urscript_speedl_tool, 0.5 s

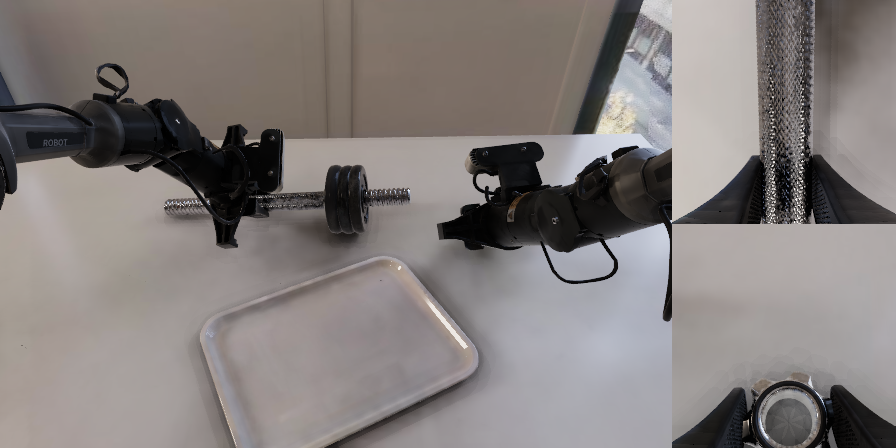R 189 434 516, -13 68 72, 99 1 17, 45. L -116 426 563, 34 80 50, -4 55 -84, 25. Camera 460, -1 64 77, 100 2 0

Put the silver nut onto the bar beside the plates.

speedl(in_tool([0.000, 0.001, -0.001, 0.00, 0.00, 0.00]), a=5) # right
rq_move(178) # right
speedl(in_tool([0.000, 0.000, 0.000, 0.00, 0.00, 0.00]), a=5) # left
rq_move(255) # left
